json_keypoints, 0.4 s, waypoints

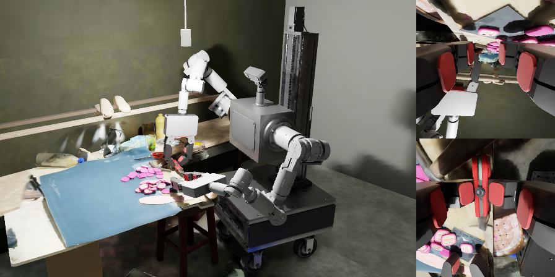R 451 -218 27, 12 1 -99, -99 -3 -12, 3. L 500 -20 45, 20 -95 -26, 98 21 -1, 59. Base. Camera 1001 1546 855, -36 -87 -34, -92 38 0
{"right": {"points": [436.4, -219.3, 146.4, 462.2, -218.1, 28.7, 439.4, -218.8, 25.9]}, "left": {"points": [476.2, 93.3, 75.5, 538.6, -12.1, 44.2, 460.8, -28.4, 44.9]}, "base": [0.0, 0.0, 0.000]}

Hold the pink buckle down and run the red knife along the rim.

{"right": {"points": [436.3, -219.1, 143.4, 460.6, -217.9, 25.4, 440.8, -218.6, 23.0]}, "left": {"points": [476.0, 93.2, 75.5, 545.4, -10.6, 44.1, 453.8, -30.0, 45.0]}}
